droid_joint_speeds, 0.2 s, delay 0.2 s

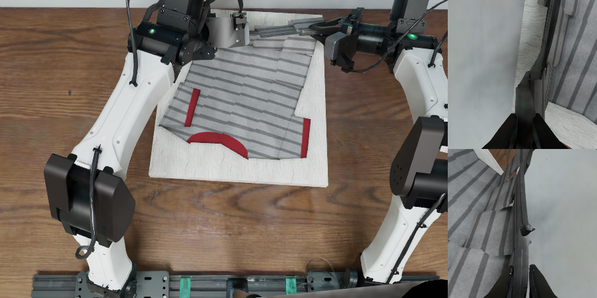R joints -7 123 100 -22 -68 -107, 527 -160 230, 38 88 -27, 50 5 87, 12. L joints -21 112 106 -38 1 71, 510 66 261, 68 -26 -69, -73 -9 -68, 12. Camera 23 38 904, 33 -1 -95, 0 -100 1

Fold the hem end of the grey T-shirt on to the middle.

[-0.01, -0.01, 0.02, 0.00, 0.00, 0.02, 1.00, -0.01, 0.00, 0.00, 0.00, 0.00, 0.00, 1.00]
